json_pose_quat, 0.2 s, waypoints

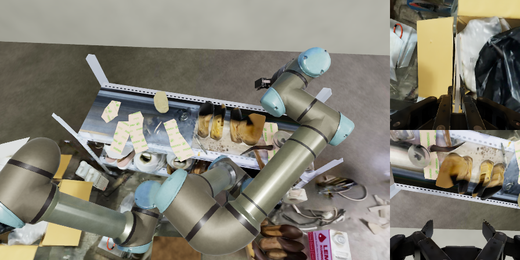R 377 -274 948, 47 0 -88, 0 100 0, 88. L 58 878 485, 0 0 -100, 0 100 0, 15. Camera -174 44 1605, 48 -2 -88, -1 -100 2
{"right": {"position": [0.377, -0.274, 0.948], "rotation": [0.241, 0.000, 0.971, 0.002], "gripper": 0.088}, "left": {"position": [0.058, 0.878, 0.485], "rotation": [0.001, 0.002, -1.000, -0.002], "gripper": 0.015}}

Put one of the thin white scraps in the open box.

{"left": {"position": [0.045, 0.898, 0.471], "rotation": [0.001, 0.006, -1.000, 0.002], "gripper": 0.005}}
